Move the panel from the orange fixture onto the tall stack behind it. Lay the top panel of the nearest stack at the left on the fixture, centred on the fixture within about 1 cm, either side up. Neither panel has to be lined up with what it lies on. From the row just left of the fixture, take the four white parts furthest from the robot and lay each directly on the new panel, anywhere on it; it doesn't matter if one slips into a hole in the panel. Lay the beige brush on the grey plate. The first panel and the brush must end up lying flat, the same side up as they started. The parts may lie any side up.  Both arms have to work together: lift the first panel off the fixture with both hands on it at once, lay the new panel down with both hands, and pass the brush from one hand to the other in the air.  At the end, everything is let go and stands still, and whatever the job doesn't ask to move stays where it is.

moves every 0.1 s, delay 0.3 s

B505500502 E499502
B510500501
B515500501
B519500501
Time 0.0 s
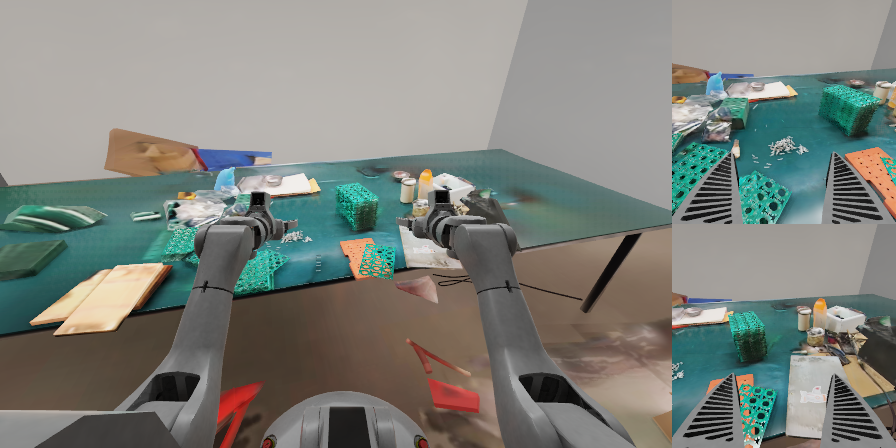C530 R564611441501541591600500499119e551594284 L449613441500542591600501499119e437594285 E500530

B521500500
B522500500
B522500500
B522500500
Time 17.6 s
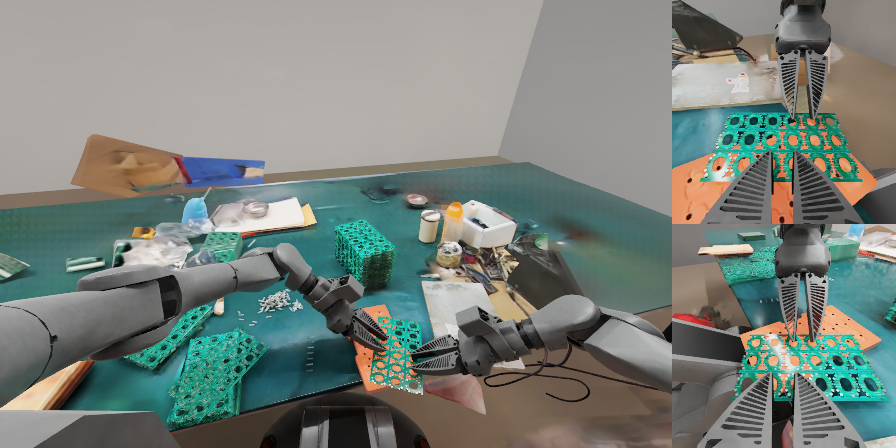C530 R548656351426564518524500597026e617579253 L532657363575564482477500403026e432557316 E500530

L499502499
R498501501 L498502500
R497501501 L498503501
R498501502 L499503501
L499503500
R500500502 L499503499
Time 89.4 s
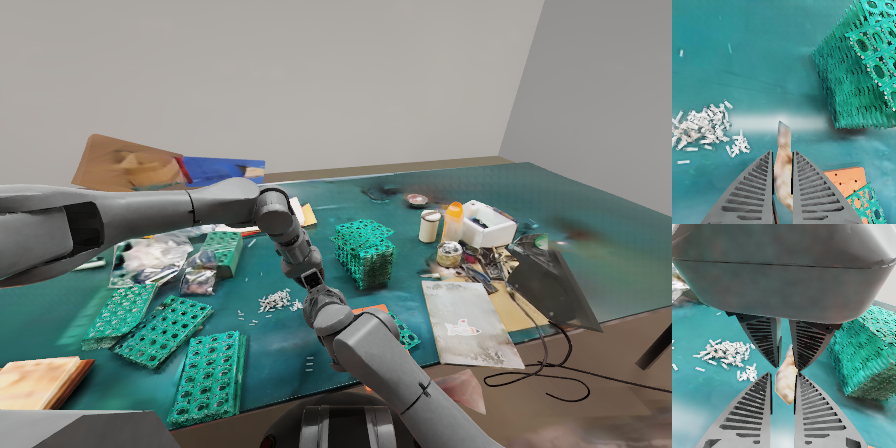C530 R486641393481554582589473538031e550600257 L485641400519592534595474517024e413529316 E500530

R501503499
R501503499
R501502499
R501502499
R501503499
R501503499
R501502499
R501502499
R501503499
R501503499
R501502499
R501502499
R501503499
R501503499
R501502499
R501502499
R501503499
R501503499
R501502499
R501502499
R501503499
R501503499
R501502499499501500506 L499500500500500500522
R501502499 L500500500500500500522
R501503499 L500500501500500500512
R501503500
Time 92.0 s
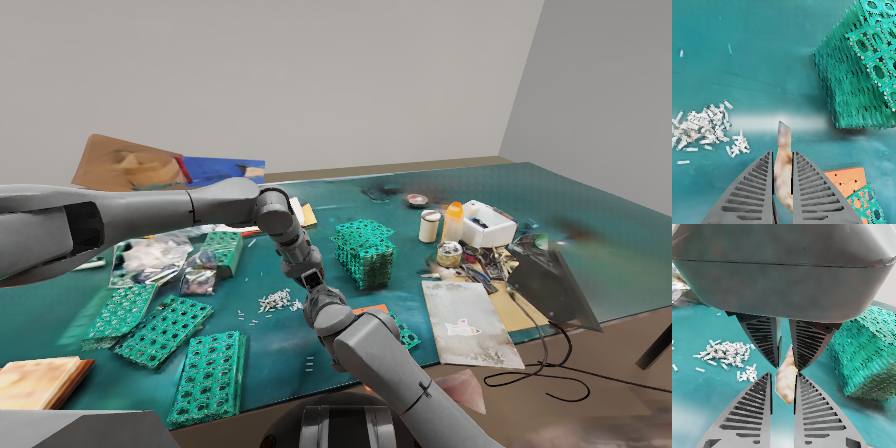C530 R486641393481554582589473538031e550600257 L485641400519592534595474517028e413529316 E500530

R502503500
R502503500 L499500502
R502503500 L499500502
R502503500 L497490498
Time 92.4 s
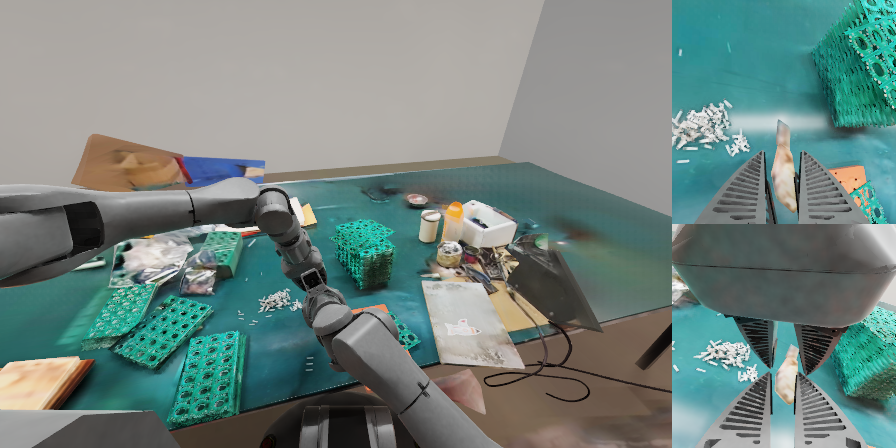C530 R486640393481554582589474537031e549599257 L485641400519592534595474516044e413529316 E500530

R502503500 L495480494
R514503498499500501500 L489474493
R527502497 L483474494
R543503493499500503500 L477478495e483476489
R554504491498501504500 L473481496e484475488
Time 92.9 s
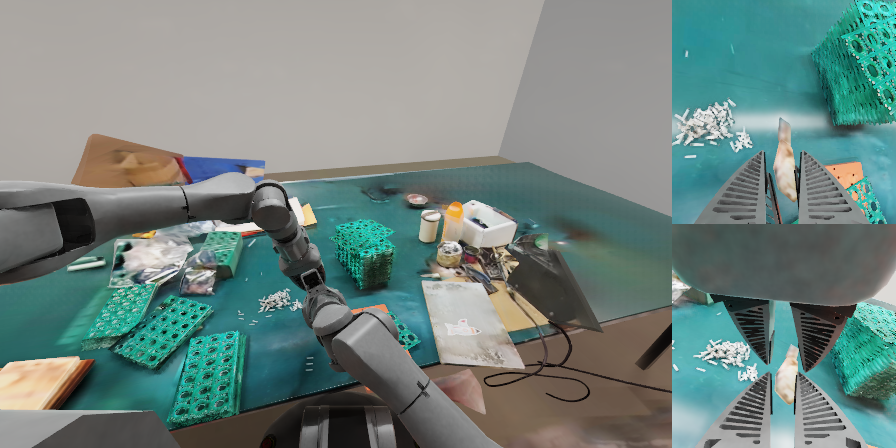C530 R487640393481554582589474537031e550600256 L484637398519592533595475516044e410527315 E500530

R559504490499501504500 L473479503
R558505488499500504500 L474486501
R558506488498500503500 L485495499
R557506488498500503500 L495497500
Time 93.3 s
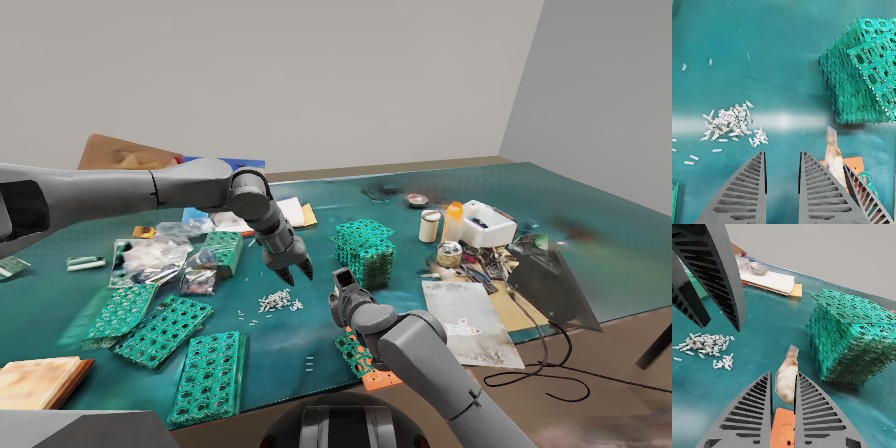C530 R505640393480554582591478536031e562601252 L474629395519592533595475517044e404520310 E500530

R556506488499500504500 Le502489502
R557507488499500504500 Le503487503
R556509488498499504500 L503491507
R556509488498499503500 L503494504
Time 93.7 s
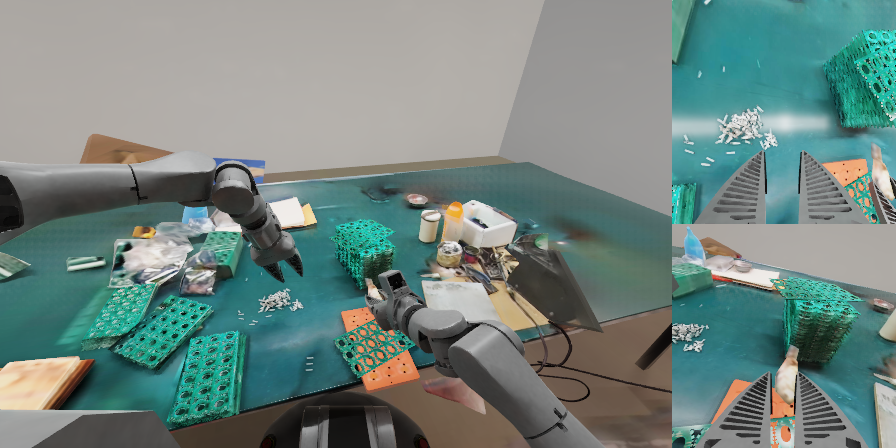C530 R530640390478553582592484535031e578601244 L469628394519593533595475517044e401518308 E500530

R557510488498500503500 L502498501
R556511487498500504500e519489482 L501499501
R557512488498500504500e517490485 Le503490502
R556512488498501504500 Le504488502
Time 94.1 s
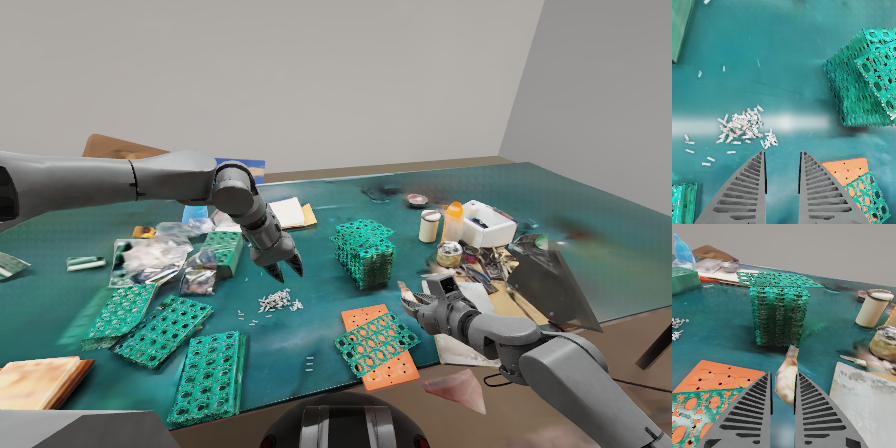C530 R554641388475553581593489535031e590597237 L469627395519592534595475516044e402515308 E500530

R556511489498501504500 L502491507
R555511489498500504500 L503494504
R545515491498500503500 L502498501
R535519493 L502499501
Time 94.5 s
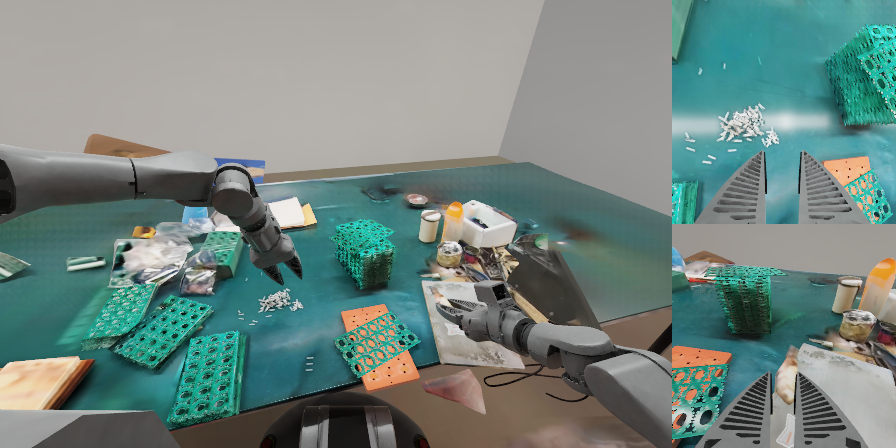C530 R578644385473552581594495534030e597593232 L469628394519592533595475516044e402513309 E500530

R519522496
R508522499 Le504491502
R500517501 Le504489502
R500511501 L502492506
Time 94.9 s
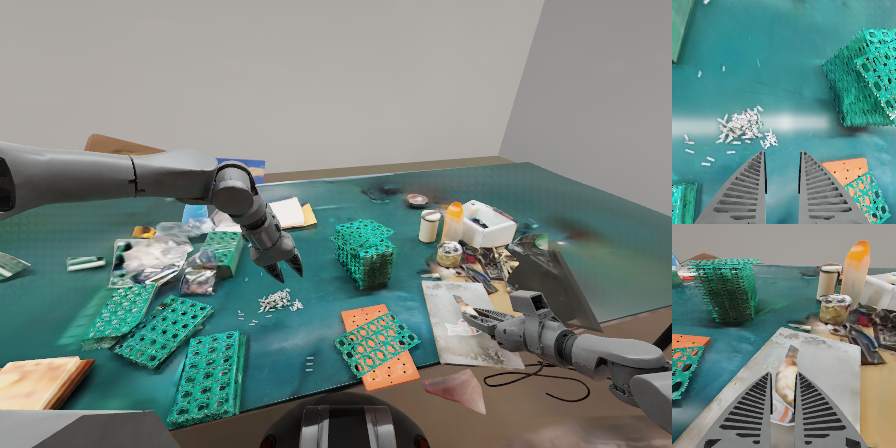C530 R594650382471553580594499534030e601590232 L469627395519592534595475516044e403512309 E500530

R500505501 L502494504
L501498501
hold
hold
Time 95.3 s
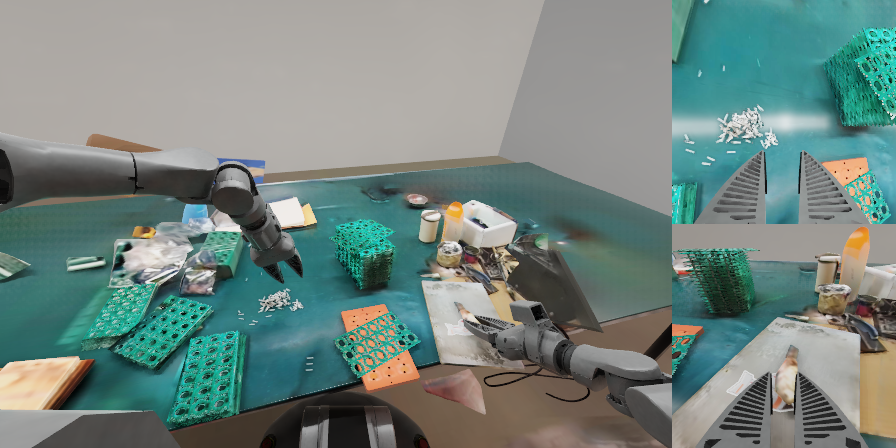C530 R596656382471553580594499534030e600591233 L469627395519592534595475516044e404510309 E500530

hold
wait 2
R499500500500500501518
R499500500500500501518
R500500500500500500511
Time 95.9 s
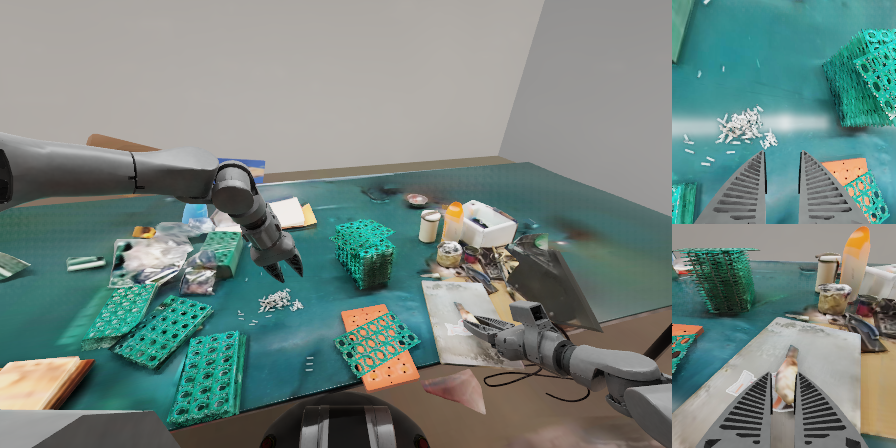C530 R595656382471553580594499534030e600591233 L469627395519592534595475516044e404509309 E500530

hold
hold
hold
hold
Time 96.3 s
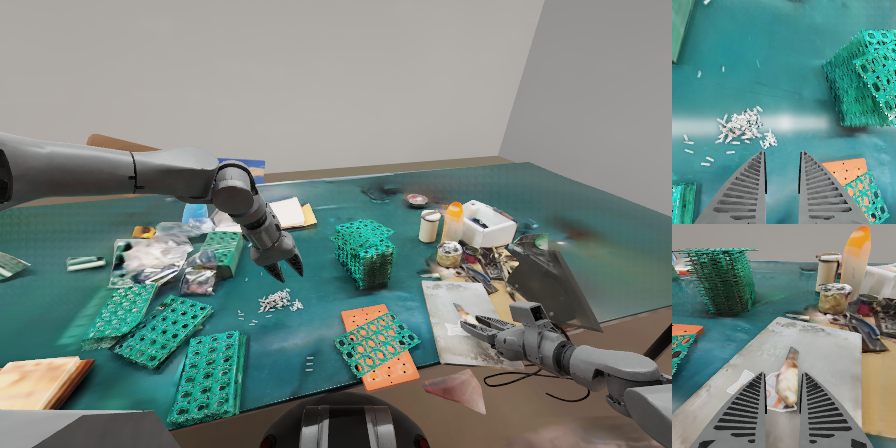C530 R595656382471553580594500534047e600591233 L469627395519592534595474516044e404509309 E500530

R502490496
R503481492
R504475487
R504474483
R504474482
R503475481
R503478483
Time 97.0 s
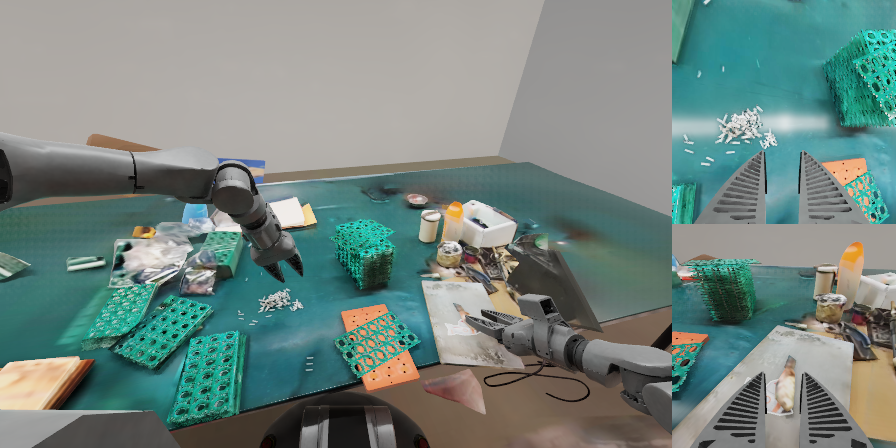C530 R597647380471552580594499534047e603589229 L469627395519592534595474516044e404509309 E500530

R502481484
R500490489
R498499494
R499502497
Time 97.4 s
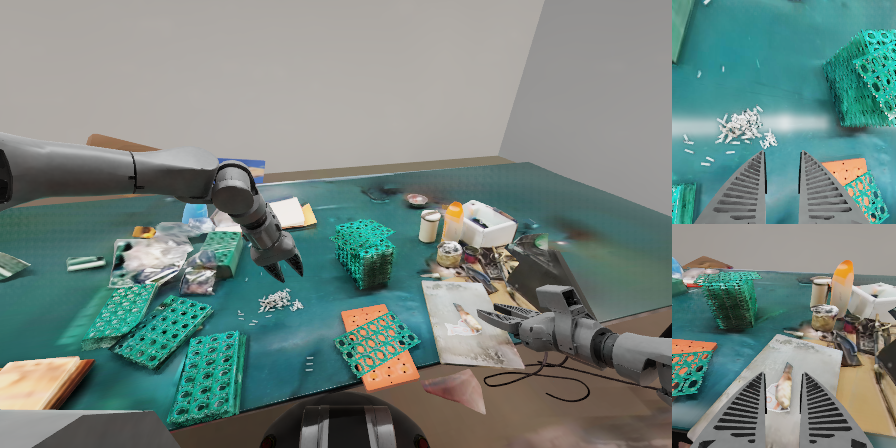C530 R599636374472552580594499534047e605585223 L469627395519592534595474516044e404509309 E500530

R499501498
hold
hold
hold
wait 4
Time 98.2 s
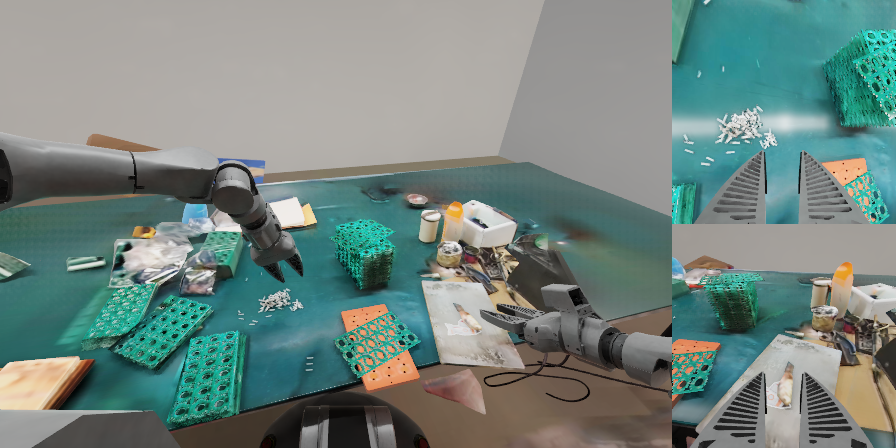C530 R599635372471553580594499534047e606584222 L469627395519592534595474516044e404509309 E500530

hold
hold
hold
hold
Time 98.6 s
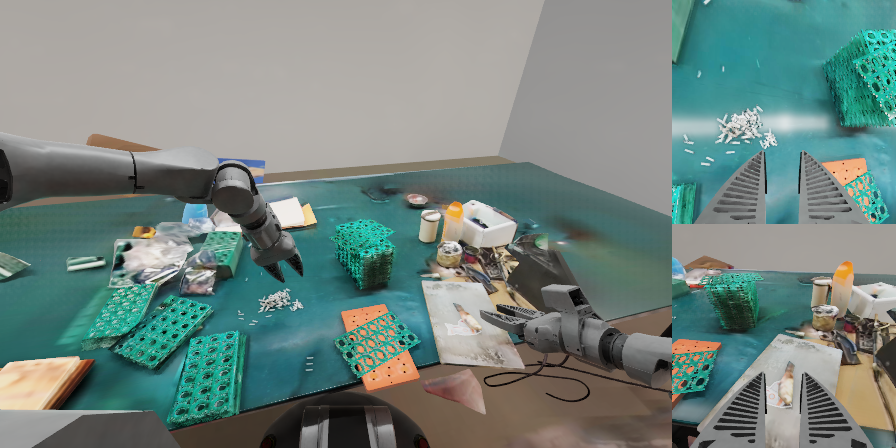C530 R599635372471553580594499534047e606584221 L469627395519592534595474516044e404509309 E500530

hold
hold
hold
hold
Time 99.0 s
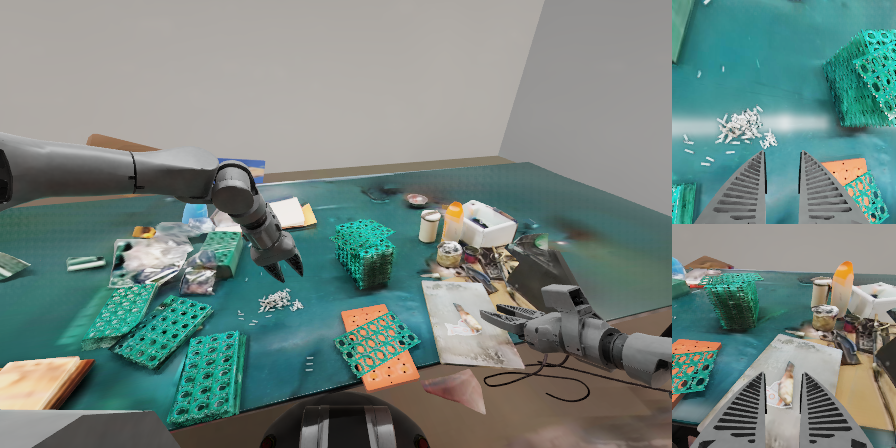C530 R599635372471553580594499534047e606584221 L469627395519592534595474516044e404509309 E500530

hold
hold
hold
hold
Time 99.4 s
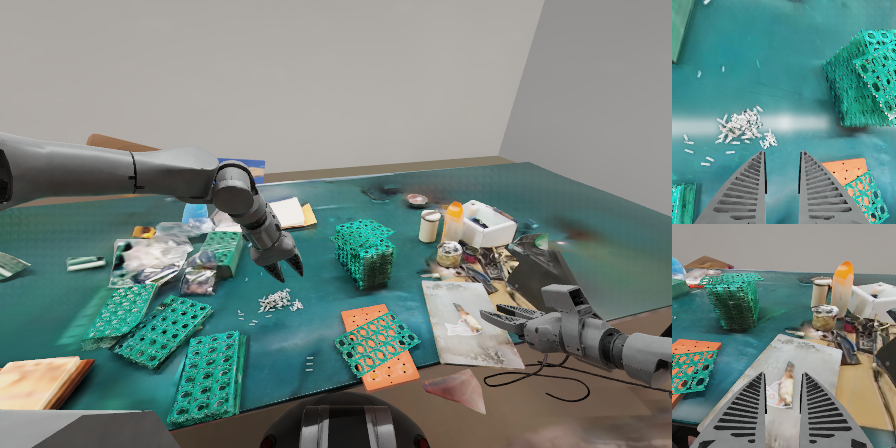C530 R599635372471553580594499534047e606584221 L469627395519592534595474516044e404509309 E500530

done
